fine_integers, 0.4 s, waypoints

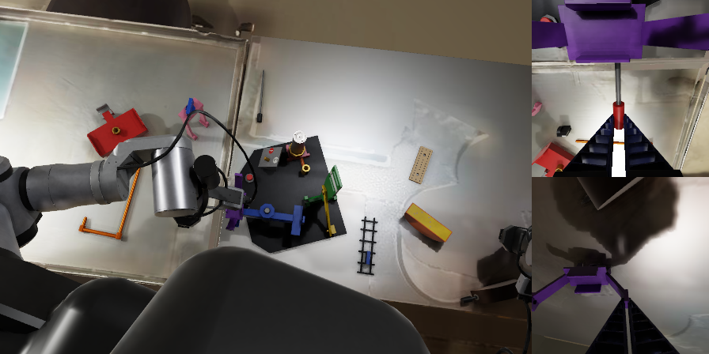R 427 -502 68, 26 -19 -94, -10 97 -23, 6. L 232 204 93, 0 1 -100, -97 -23 0, 14. Camera 140 -1 973, 23 9 -97, 35 -94 0
42685,-50243,6786,-1843,28637,-3101,609,23234,20360,9330,-24633,19447,96,1358

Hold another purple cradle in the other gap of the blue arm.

50531,-39298,12682,-4966,26918,-1990,0,23229,20338,9333,-24638,19458,91,0
